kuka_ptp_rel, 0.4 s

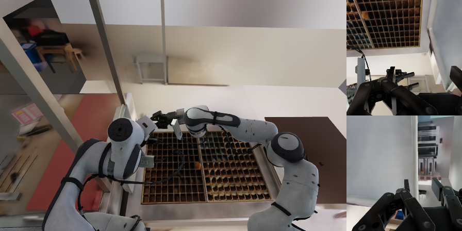R joints -26 72 80 -106 6 163 3, 551 244 290, -6 96 -26, -1 26 97, 42. L joints -6 -62 -7 -160 -2 127 -13, 350 237 390, 47 0 -88, -1 100 0, 88. Camera -98 80 1067, 68 3 -74, 4 -100 0

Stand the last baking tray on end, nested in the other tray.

END
